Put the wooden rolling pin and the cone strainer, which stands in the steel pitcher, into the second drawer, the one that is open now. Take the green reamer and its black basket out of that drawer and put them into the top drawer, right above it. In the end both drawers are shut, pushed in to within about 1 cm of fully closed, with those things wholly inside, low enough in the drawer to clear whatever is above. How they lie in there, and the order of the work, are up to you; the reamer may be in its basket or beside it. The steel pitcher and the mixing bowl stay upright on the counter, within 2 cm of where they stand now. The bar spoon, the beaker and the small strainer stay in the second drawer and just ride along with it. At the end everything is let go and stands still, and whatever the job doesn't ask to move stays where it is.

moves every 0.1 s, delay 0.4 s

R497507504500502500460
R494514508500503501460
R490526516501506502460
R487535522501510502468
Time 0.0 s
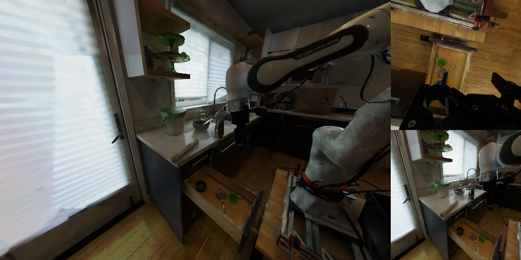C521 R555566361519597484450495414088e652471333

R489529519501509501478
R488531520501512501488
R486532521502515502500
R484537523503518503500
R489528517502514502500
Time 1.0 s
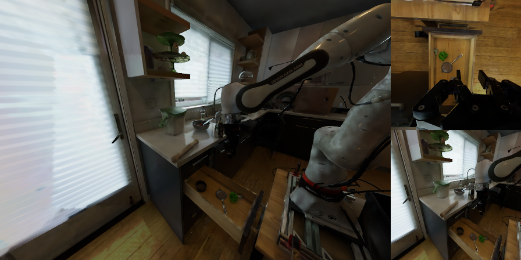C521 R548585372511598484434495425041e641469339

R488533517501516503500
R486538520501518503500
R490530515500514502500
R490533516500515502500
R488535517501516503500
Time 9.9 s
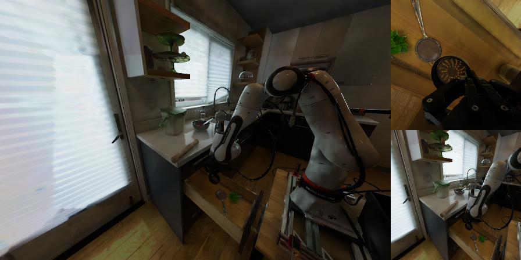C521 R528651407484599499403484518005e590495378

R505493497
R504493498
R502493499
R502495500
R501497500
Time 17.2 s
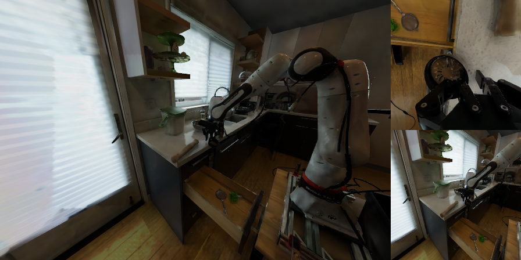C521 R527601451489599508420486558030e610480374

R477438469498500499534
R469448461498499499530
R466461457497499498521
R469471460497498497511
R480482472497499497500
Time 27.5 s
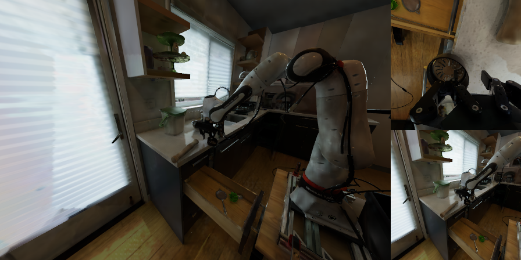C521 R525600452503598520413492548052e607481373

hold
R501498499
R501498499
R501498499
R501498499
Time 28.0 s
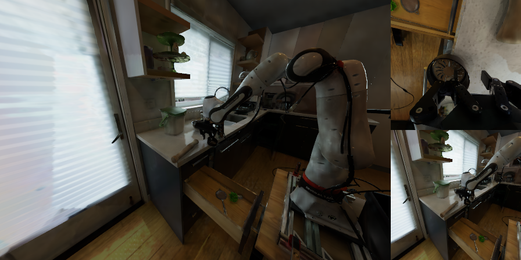C521 R525600452503598521414492550052e607481373

hold
hold
hold
hold
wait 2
R499500500500500500460
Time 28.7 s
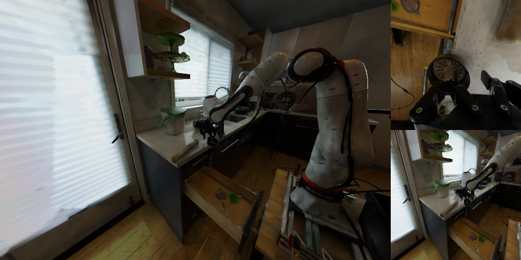C521 R525599451503598521414491550052e607481373

R499500500500500500460
R499500500500500500460
R500500500500500500462
R500500501500500500472
R500500501500500500483
R500500500500500500492
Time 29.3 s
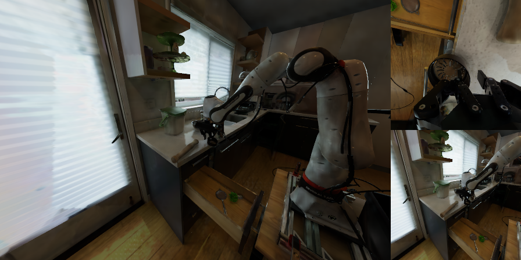C521 R525599451503598521414492550033e607481373

R500504499499500499494
R499497500497500497495
R498489501495500495495
R485487510492500494495
R471486520491499494495
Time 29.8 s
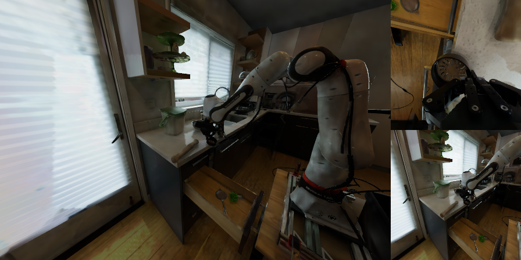C521 R525598451502598522414491550005e607481372

R465490522491499495495
R462500524491499496495
R463507521491499496495
R466509519492498497495
R468508516493498497495
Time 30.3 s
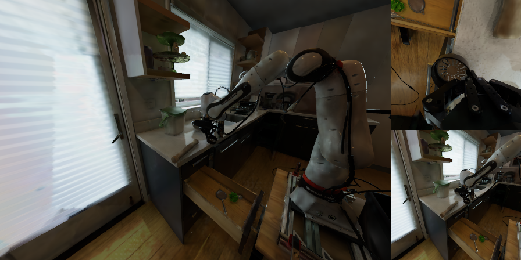C521 R525595453509598517414498551005e605483374

R474505512494498499495
R478505508495498500495
R482505505495498500495
R485506503496498500495
R485506502496498501495
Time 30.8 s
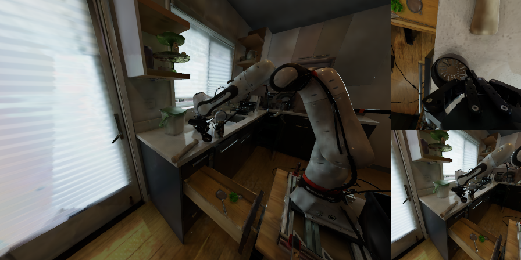C521 R516596460514598512414506551005e597492381

R487504501496498501495
R488505500496498501495
R489505499496498501495
R490505499496498501495
R490505498496498501495
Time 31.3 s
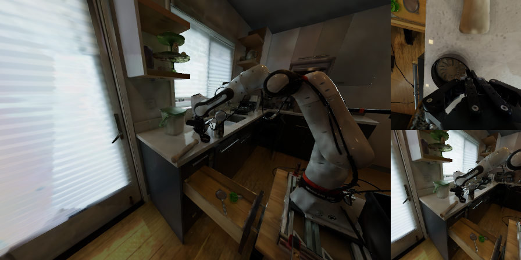C521 R513599462515598511415507551005e594496384

R490505498496498501495
R491505498496498501495
R491505498497498501495
R492504499497499501495
R493504499
R495504500
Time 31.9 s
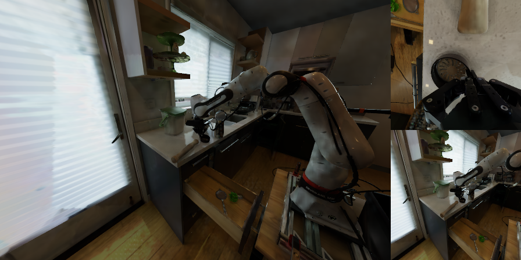C521 R513600462515598510414507551005e593497385

R497504500
R498503500
R499503500
R499503500
R500503499
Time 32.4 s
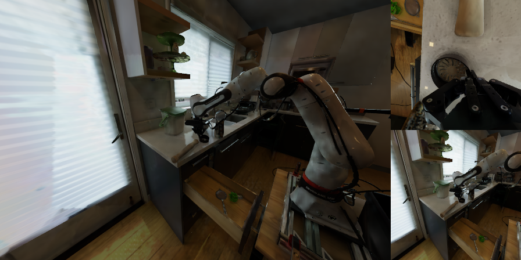C521 R511600462514599507414508550005e592499386

R500503499
R500503499
R500503499
R500503499
R500503500
R500503500
R500503500
R500503500501500500525
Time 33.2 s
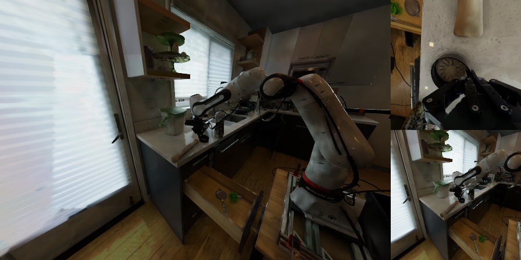C521 R511600462514599507414509550005e592499386

R500502500501500500525
R500502500501500500523
R501497501501500500513
R501483501
R500473501
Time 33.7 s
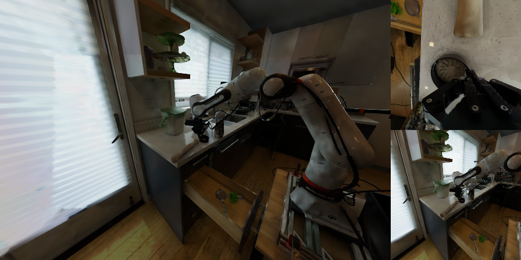C521 R510601462514599507414509549012e591499386

R498459497
R498448493
R493441477499500501534
R487438464499500502534
R485447455498500503531
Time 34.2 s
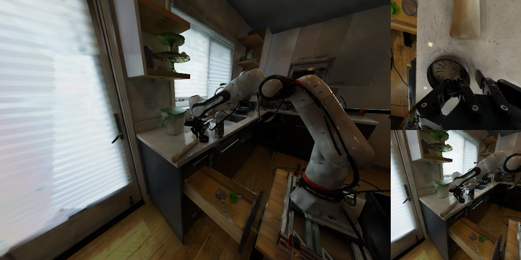C521 R509601463513599508413508549030e591500386

R486457451498500503521
R488466452497501503511
R498480465498501502500
R500484464497501501500
R499485462497502501500
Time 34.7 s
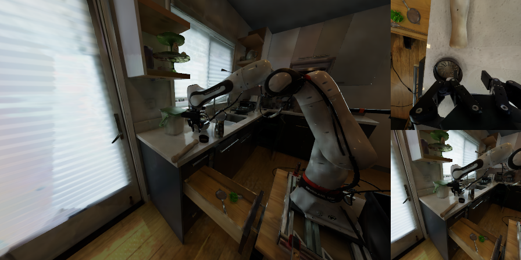C521 R502583455509599508412504548057e592495381

R495483455497502502500
R498485463
R498488460498501501500
R498492459498501501500
R497495458497502501500
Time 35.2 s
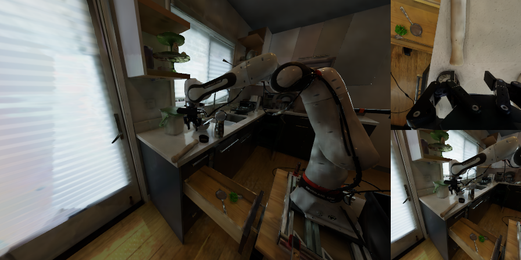C521 R495576443504600506412501547063e594491376

R498496464
R500501471
R503506478499502501500
R504509482
R506509485
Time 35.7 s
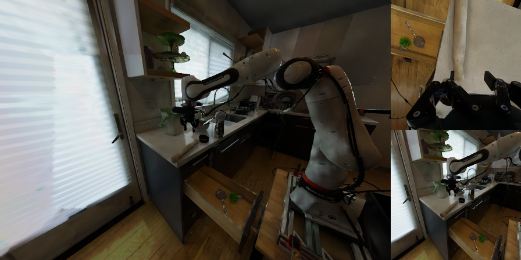C521 R490574429501600502412500547063e594489373

R506507486
R506505487499501500500
R505503487
R505503488
R504503488
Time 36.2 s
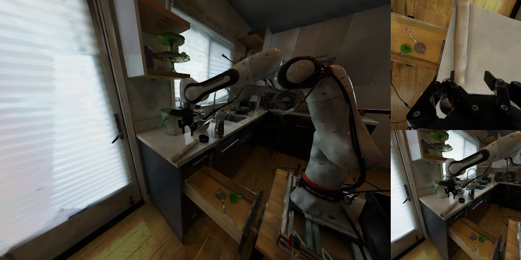C521 R487577423501600501412500547063e594489371

R504502489
R505501491
R505499493
R505498495
R505497495
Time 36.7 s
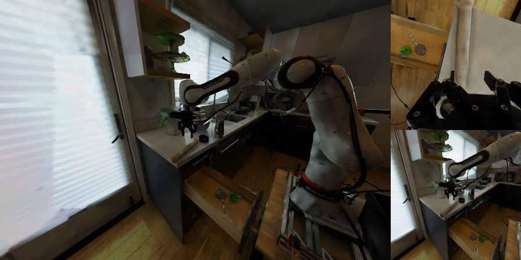C521 R487580421501600500411501546063e593489371

R505497495
R506497495
R506497497
R505497499
R504497501
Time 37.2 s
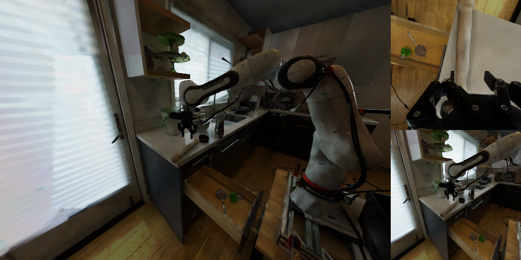C521 R487581420501600500412501547063e593489371

R502499502
R501500502
R500501501
R499501501
hold
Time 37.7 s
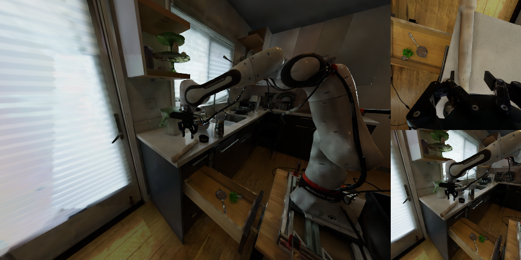C521 R488580418500600500412501548063e595487370

hold
R499501502
R499501502
R499501502
R499501502
R499501502
R498509500
R497518499
R497532498
R497540497
R497538497
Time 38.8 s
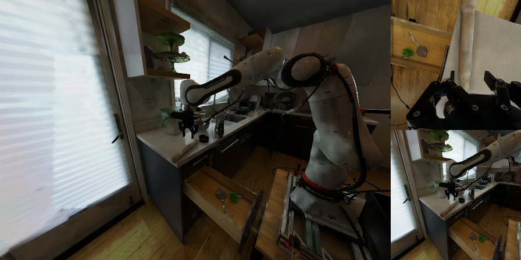C521 R489580418500600500412500548063e595487370

R498534497
R498527497
R499522498
R499518498
R499515498
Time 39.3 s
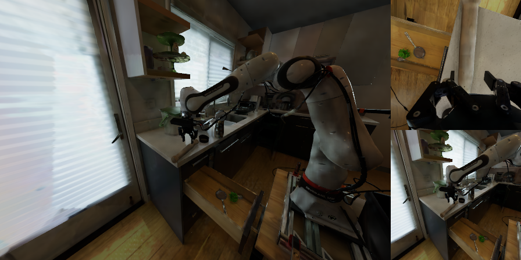C521 R488590418500600500412500547063e593489371

R499513499
R499512499
R500512499
R500512499
R500511499
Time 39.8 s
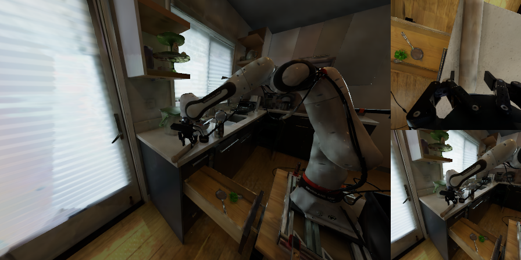C521 R488598418500600499412501547063e591491372

R500508499
R500505500
R500503500
hold
hold
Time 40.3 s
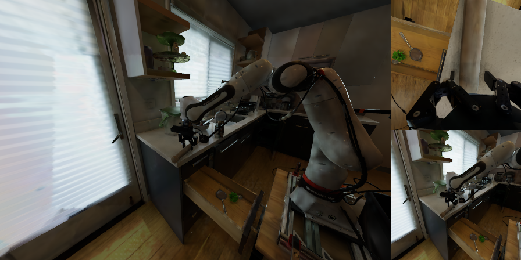C521 R488601418500600499412500547063e590492373

hold
hold
hold
hold
hold
hold
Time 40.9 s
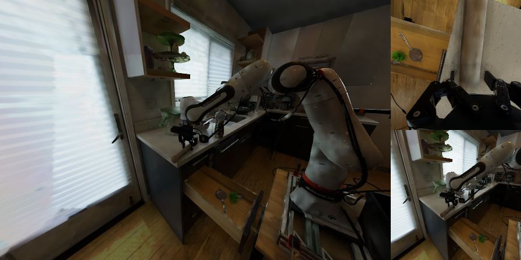C521 R488602418500600500412501547063e590493373

hold
hold
hold
hold
R499499499500500501460
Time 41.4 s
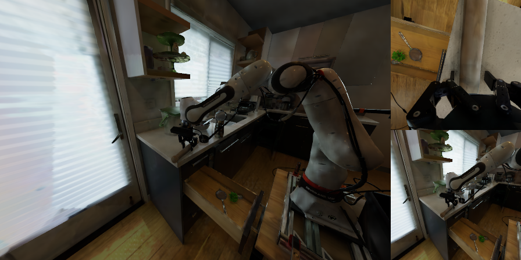C521 R488603418501600500412501548063e590493373

R499499499500500501460
R500499499500500500460
R501499499499500500460
R501499499499500500460
R501499499499500500460
R501490499499500500460
R501482499
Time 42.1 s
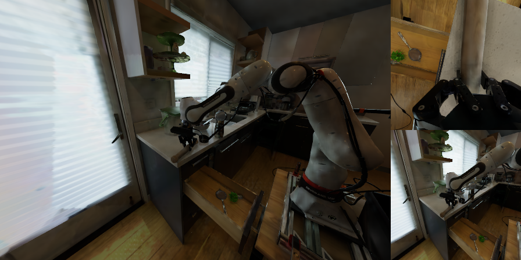C521 R487603418500600500412500548041e590493373

R501466499
R502452498
R507455494500497498490
R511464491501494498490
R513478489501492497490
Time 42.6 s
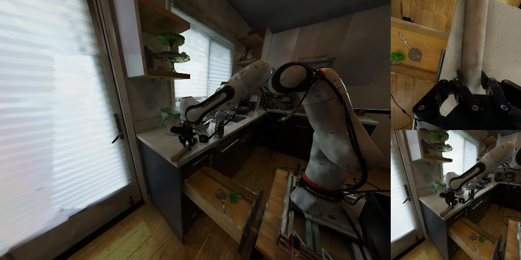C521 R487602418500600501412500548041e590492372

R515488489502492497490
R516493491502492497490
R516493492502493497490
R515491493501493498490
R514490493501493498490
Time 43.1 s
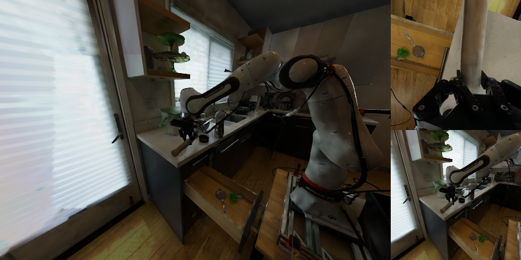C521 R489590417500600502411499545041e594488370

R512490494501493498490
R510491495501494498490
R508492496501495499490
R506493497501496499490
R505493498500497499490
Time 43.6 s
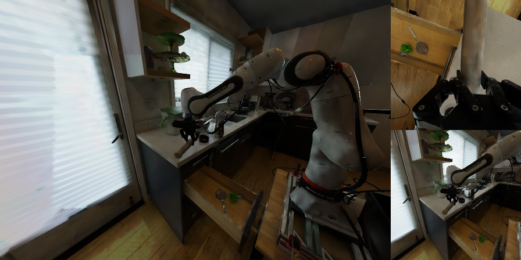C521 R492590414503600504408501540041e596486368

R504493499500497499490
R504493499
R504494499
R504495499
R503498499
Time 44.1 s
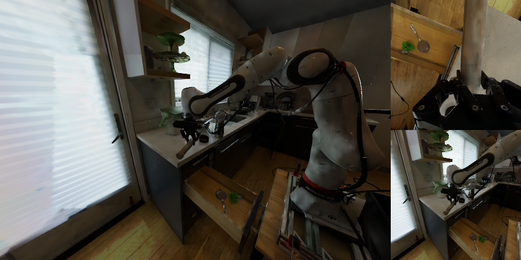C521 R493589413504600505408501538041e597485367

hold
hold
hold
hold
hold
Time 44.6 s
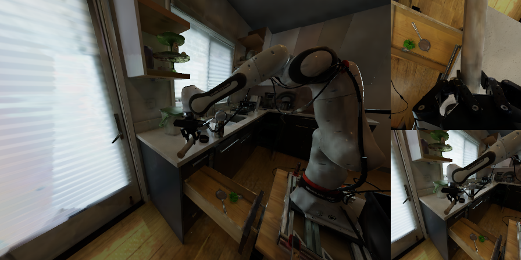C521 R494587413504600505407502536041e598484366

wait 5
R506503496
R513505492
R525509485
R534510480
R530506482
R534507480501499502490
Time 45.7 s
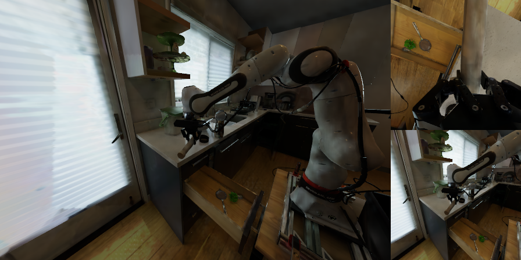C521 R495588413505600505407503536041e598484366

R537508478501498502490
R541511476500496502490
R533508481500497502490
R534510482500491501490
R535512482499486500490
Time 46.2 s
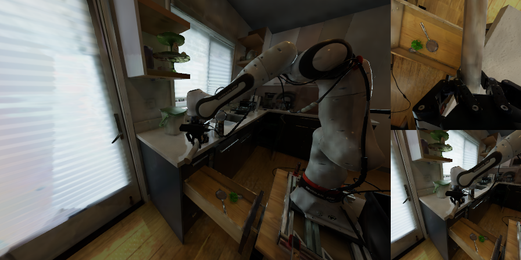C521 R505592407507600505406505534041e603480363

R530511484499486500490
R532515483499484499490
R533518483499483499490
R531518484499483500490
R531523486499483500490
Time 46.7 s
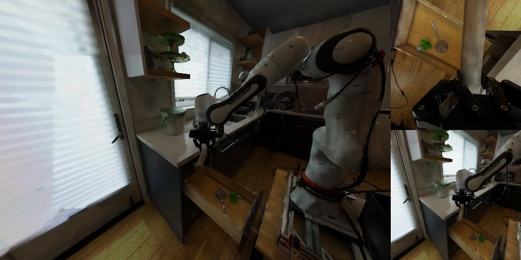C521 R517598400508600505403507524041e610476359

R530527488499483501490
R530530488499483501490
R527535490499483501490
R523538492499483501490
R519541493499484502490
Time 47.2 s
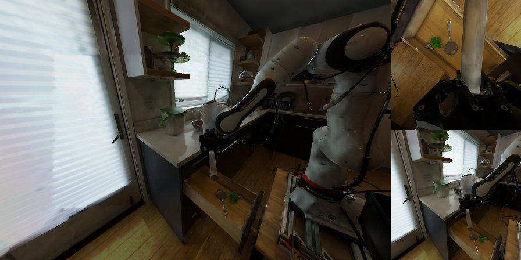C521 R528606393511599504401511503041e613474357

R511533496499488502490
R505536498498489502490
R499540501498489503490
R495546502498489503490
R495539503498492503490
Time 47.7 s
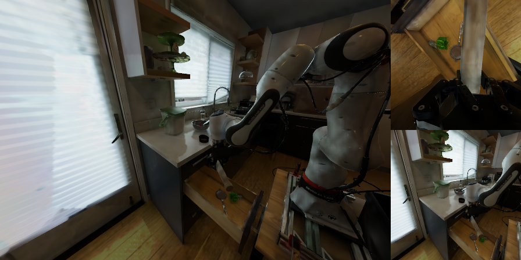C521 R538619389511599504402512482041e612475358

R490541504498492503490
R484541506498492504490
R479545508498491504490
R480537508498494504490
R477540509498494504490
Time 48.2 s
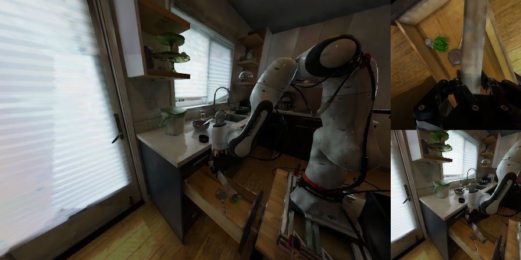C521 R539633387509600503406510468041e605479363

R474541509498494505490
R470545509498494506490
R475538508498496505490
R480542511499498503490
R483545513
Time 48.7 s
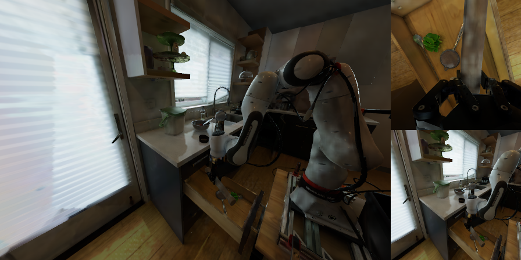C521 R535646386505600500409505459041e595487369

R485547514
R487541513
R486538513
R485533513
R484528514
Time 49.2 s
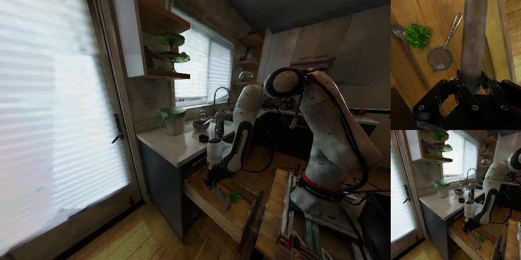C521 R529659387502600497411501455041e586498376

R485525514
R487521513
R489519512
R491517511
R492515510
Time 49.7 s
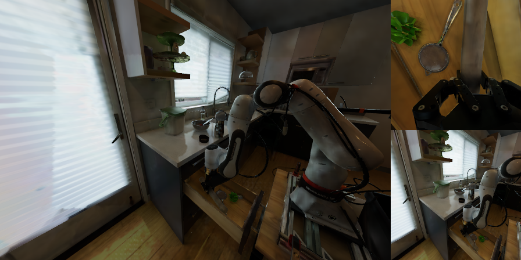C521 R527670390502600496411500455041e580507379

R492515510
R492514510
R493512509
R494510508
R495507507
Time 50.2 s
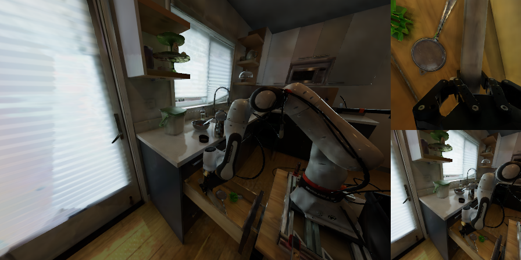C521 R525675391502600496411500455041e577512381

R495506507
R496505507
R496505507
R497504505
R498503503
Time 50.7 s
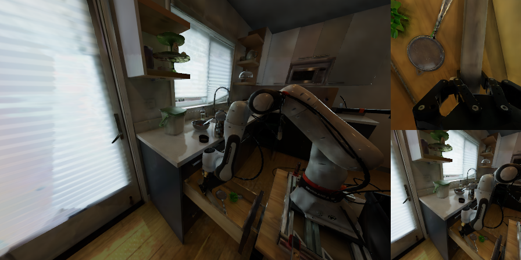C521 R524677392502600496411500455041e576515381

R499502501
hold
hold
hold
hold
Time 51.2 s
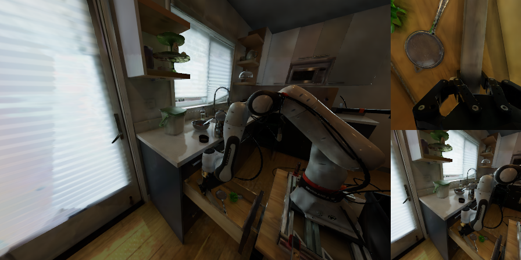C521 R523678394501600498411500454041e575516380

R500499500500500500515
R500498500500500500515
R500498500500500500515
R501498500500500500508
R501490499
R501482499
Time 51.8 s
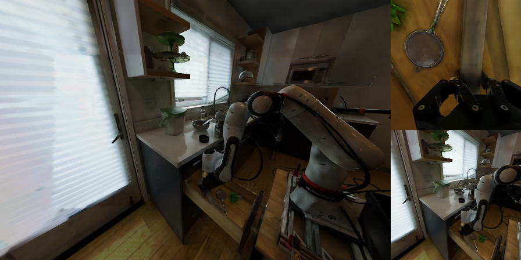C521 R523679394501600499411500454044e575516380

R502467500
R505454499500499499500
R515448496500492494500
R524446495500486490500
R531451494500480488524
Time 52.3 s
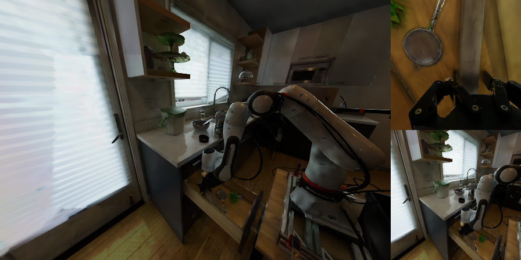C521 R521677395500600499411500454055e576515380

R535456494500477488524
R539462494499475488521
R541467494498474488511
R541470493497474488500
R541472492496474489500
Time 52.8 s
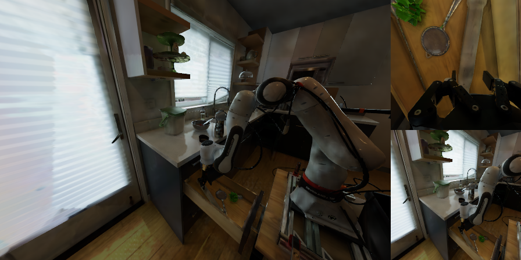C521 R523662395506600502417506444063e581503376

R541475490495474489500
R541477489494474489500
R540481487492474489500
R539485486492474490500
R538490486491474490500
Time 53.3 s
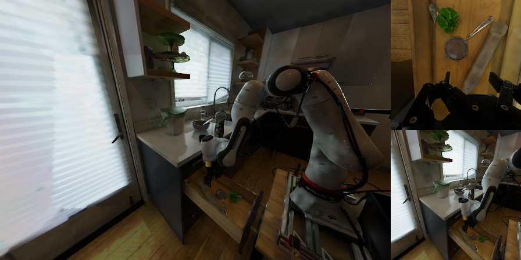C521 R533653393518598503438514423080e588495374

R537494485490475490500
R536499487490475490500
R533503489489476491500
R525502493492482493500
R520506496493486495500
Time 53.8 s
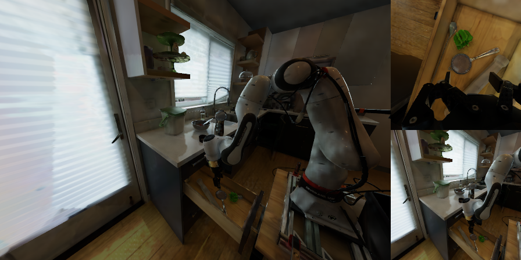C521 R544649388529596502465512407080e592491373

R516509498495490496500
R515511498495491496500
R514511498496493497500
R512510498496493497500
R510509499496494497500
